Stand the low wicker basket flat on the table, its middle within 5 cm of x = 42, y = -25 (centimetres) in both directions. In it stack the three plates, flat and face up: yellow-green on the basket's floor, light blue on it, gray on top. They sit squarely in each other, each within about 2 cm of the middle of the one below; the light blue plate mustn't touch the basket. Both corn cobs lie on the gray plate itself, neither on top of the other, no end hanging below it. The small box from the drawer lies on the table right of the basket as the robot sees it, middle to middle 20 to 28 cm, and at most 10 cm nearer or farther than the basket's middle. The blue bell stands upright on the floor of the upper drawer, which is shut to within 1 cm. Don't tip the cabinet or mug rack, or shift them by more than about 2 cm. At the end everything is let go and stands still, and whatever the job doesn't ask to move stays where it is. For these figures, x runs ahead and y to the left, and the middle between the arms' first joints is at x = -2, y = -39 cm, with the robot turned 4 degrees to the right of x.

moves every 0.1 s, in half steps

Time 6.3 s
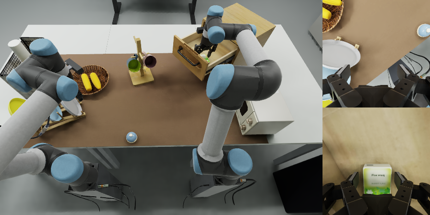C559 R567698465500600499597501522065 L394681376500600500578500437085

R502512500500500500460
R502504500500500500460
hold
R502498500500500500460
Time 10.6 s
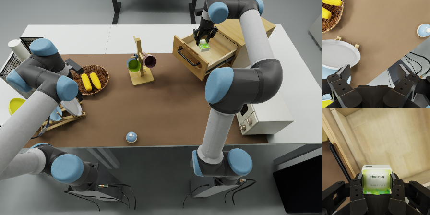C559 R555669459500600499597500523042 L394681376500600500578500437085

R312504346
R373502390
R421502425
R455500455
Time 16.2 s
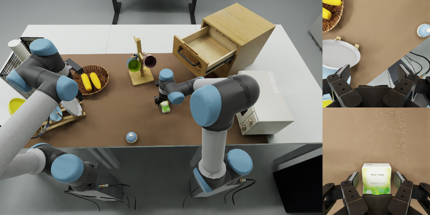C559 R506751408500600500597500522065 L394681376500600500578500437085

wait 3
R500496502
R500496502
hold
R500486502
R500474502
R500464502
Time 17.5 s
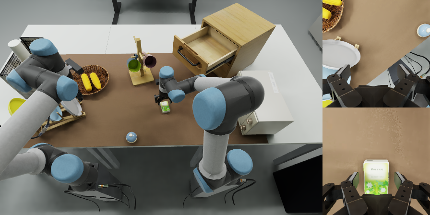C559 R507746407500600499597500522065 L394681376500600500578500437085

R498454504502500500520
R498450504500500500520
R498460504500500500513
R498472504
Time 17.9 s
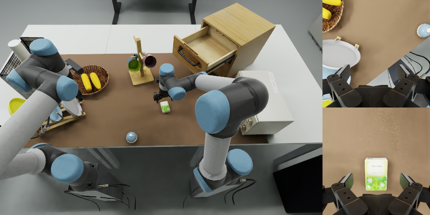C559 R507741407500600499597500522085 L394681376500600500578500437085

R498482504
R498490504
R498494504
R498496504
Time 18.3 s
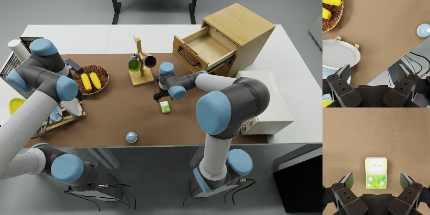C559 R507739407500600499597500522085 L394681376500600500578500437085

hold
hold
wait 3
R494502496
R478502484500504500500
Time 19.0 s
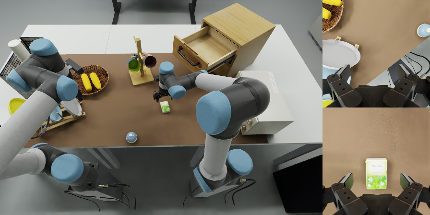C559 R506739408500600500597500522085 L394681376500600500578500437085

R454502467500510500500
R425502445500516500500
R397502423500524500500
R373504398500528500500
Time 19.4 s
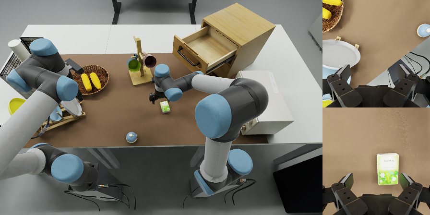C559 R498738402500600500599500517085 L394681376500600500578500437085

R356504376500534500500
R346504354500536500500
R344504338500540498500
R346504324498540498500
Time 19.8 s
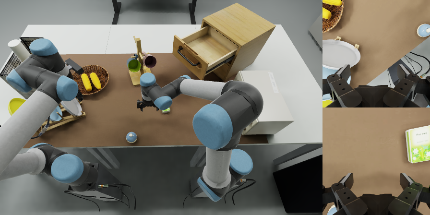C559 R483738389499600500600501504085 L394681376500600500578500437085

R356506316498540498500
R370506316498538500500
R386506324498536500500
R406506341500532500500
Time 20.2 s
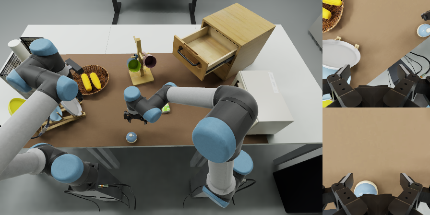C559 R465738367499600500599501488085 L394681376500600500578500437085

R426506365500526498500
R447506397500518498500
R467506434500512498500
R483506460498506498500
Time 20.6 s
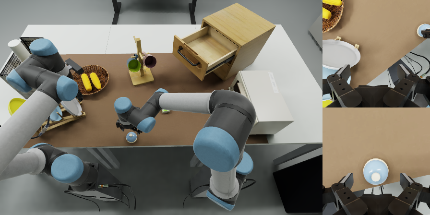C559 R456738352500600500597501477085 L394681376500600500578500437085

R492506480
R498506490
R500506494
R500506496
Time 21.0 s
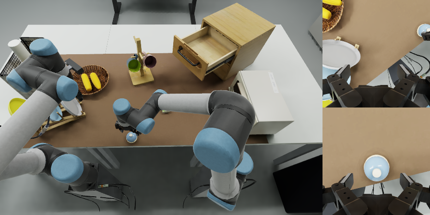C559 R456738350500600500597500476085 L394681376500600500578500437085

R500504496
hold
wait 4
R500512500
R498524498
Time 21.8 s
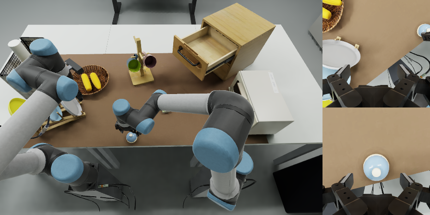C559 R456739350500600499597500476085 L394681376500600500578500437085

R498530498
R500538498
R500544498
R502548498
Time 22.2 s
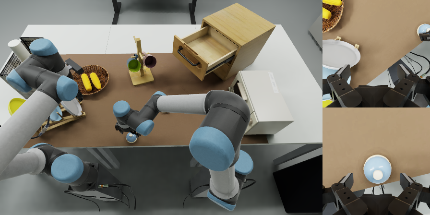C559 R455743350500600500597500476085 L394681376500600500578500437085

R502550498
R504552498
R504554496
R504554496
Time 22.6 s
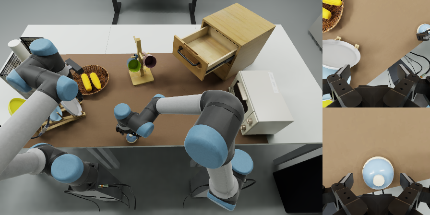C559 R455749350500600500597500476085 L394681376500600500578500437085

R504550496
R504534498500500500460
R504518498500500500460
R504508498500500500460
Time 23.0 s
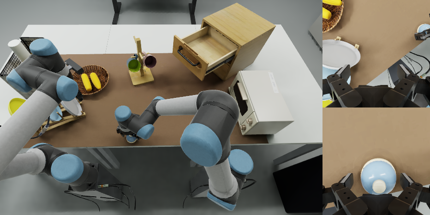C559 R455753350500600500597500476081 L394681376500600500578500437085

R504504498
R504502498500500500460
R504502498500500500460
R506488498500500500460
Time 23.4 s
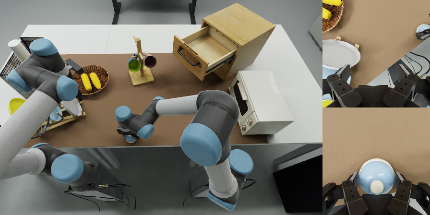C559 R455753350500600500597500476062 L394681376500600500578500437085

R506476498500500500460
R506466498
R504456498
R502450500
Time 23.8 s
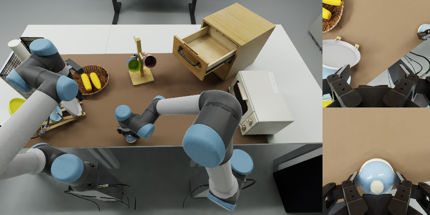C559 R456750349500600500597500476062 L394681376500600500578500437085

R500446500
R498444502
R498442502
R498452502
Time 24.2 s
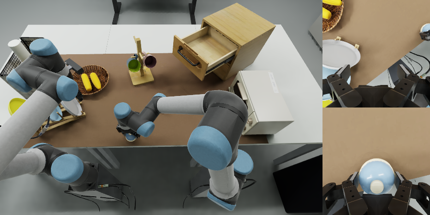C559 R456745349500600499597499476062 L394681376500600500578500437085

R498464502
R498474502
R498482502
R498486502
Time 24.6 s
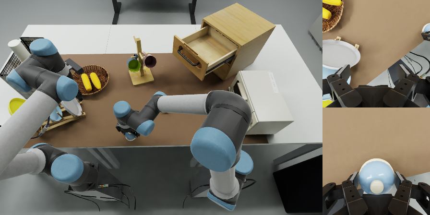C559 R456742349500600499597500476062 L394681376500600500578500437085

R498490502
R498494502
hold
hold
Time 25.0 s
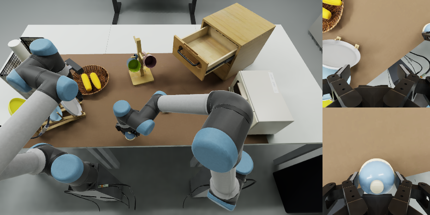C559 R456741349500600500597500476062 L394681376500600500578500437085

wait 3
R502496516500502500490
R509476558500508500490
R526446622500518500490
R553408699500528498490
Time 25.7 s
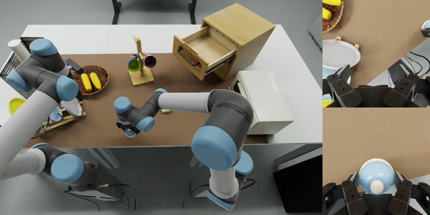C559 R456738355500600500596500473062 L394681376500600500578500437085

R550416677500524500490
R583386729500532500490
R570410675500524500490
R615376726500532500490
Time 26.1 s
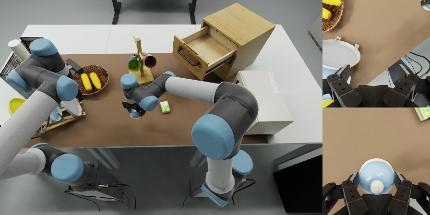C559 R464726380500600500592500462062 L394681376500600500578500437085

R596402673500526500490
R651364722500534500490
R624394670500526500490
R685356706500536500490
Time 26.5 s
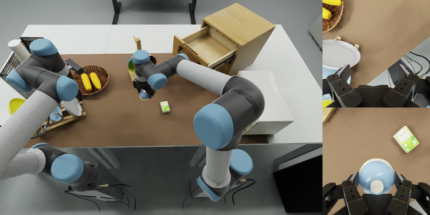C559 R478712404500600500587500450062 L394681376500600500578500437085

R650386656500528500490
R714350681500536500490
R670384634500528500490
R728352647500536500490
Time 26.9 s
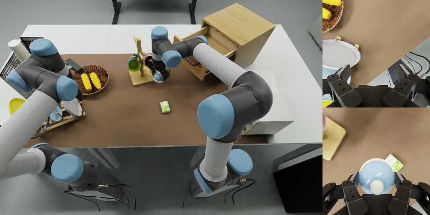C559 R500697424500600500579500439062 L394681376500600500578500437085

R679386606500528500490
R727360609500534500490
R673394576500526500490
R709374573500530500490
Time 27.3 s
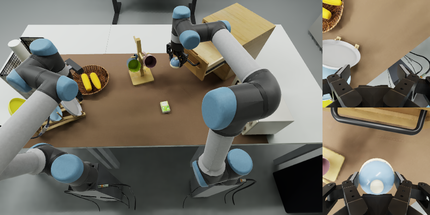C559 R523682438500600500571500429062 L394681376500600500578500437085

R721370559500530500490
R679396542500524500490
R670402530500522500490
R632424518500518500490
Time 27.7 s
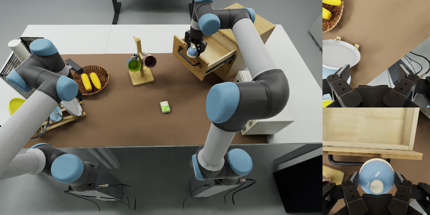C559 R544670443500600500563500422062 L394681376500600500578500437085

R592446509500512500490
R558466505500508500490
R532482502
R516490500
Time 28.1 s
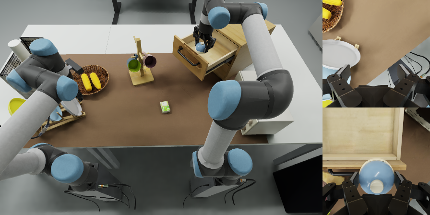C559 R555664445500600500559500419062 L394681376500600500578500437085

R508496500
R504496498
hold
hold
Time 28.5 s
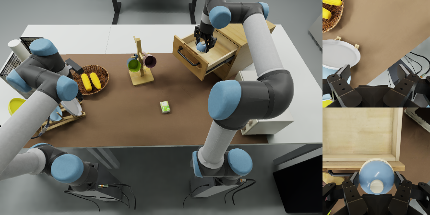C559 R555663445500600500559500419062 L394681376500600500578500437085

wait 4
R517532548
R558594635
R580630675
R572618655
R555590611
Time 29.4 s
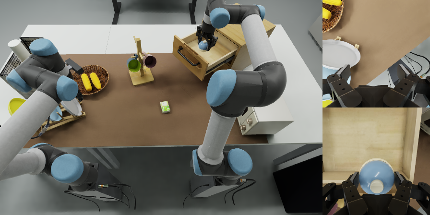C559 R562674461500600501559501419062 L394681376500600500578500437085

R533556564
R518532532
R506516514
R500504500
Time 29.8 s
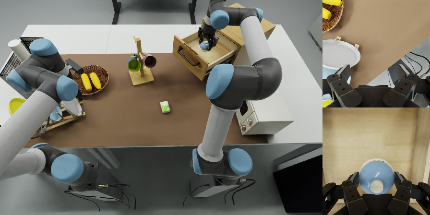C559 R566680468500600500559501419062 L394681376500600500578500437085

R494496492
R492492488
R492490488
R494490488
R494492490
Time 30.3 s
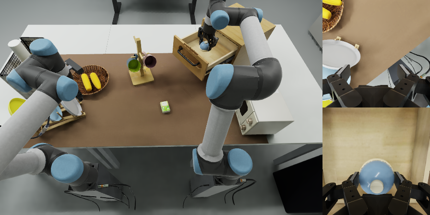C559 R566680467500600500559500419062 L394681376500600500578500437085

R496496494
R498498496
hold
hold
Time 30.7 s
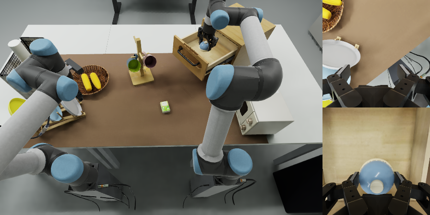C559 R566679466500600500559500419062 L394681376500600500578500437085

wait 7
R500514502
R500526502
R500538502
R500546500
R498550500
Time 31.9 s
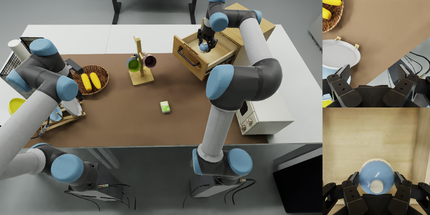C559 R566683467500600501559501419062 L394681376500600500578500437085

R498552500
R498550500
R498550498
R498550498
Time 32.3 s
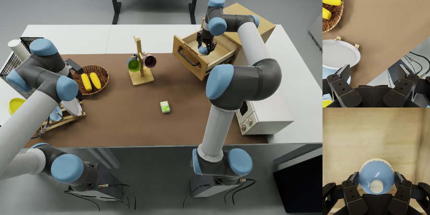C559 R566688467500600501559501419062 L394681376500600500578500437085

R498552498
R498552498
R498554498
R496554498
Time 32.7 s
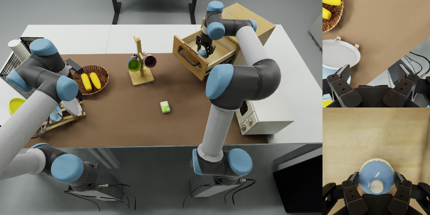C559 R566693467500600501559501419062 L394681376500600500578500437085

R496550498
R496538498498500500521
R496526498498500500521
R498516498498500500521
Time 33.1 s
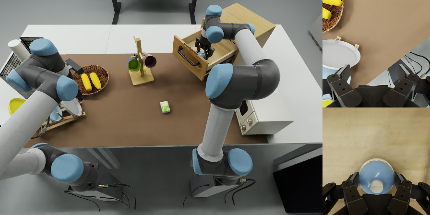C559 R565698467500600501559501419062 L394681376500600500578500437085

R498510498498500500521
R498508498498500500521
R498506498498500500507
R498504498
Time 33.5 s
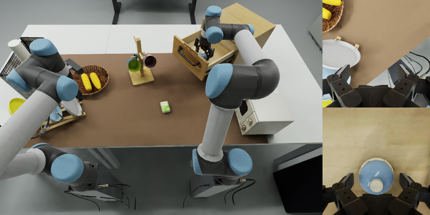C559 R565699467500600500559500419083 L394681376500600500578500437085

hold
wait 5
R500486502
R500474502
R500462502
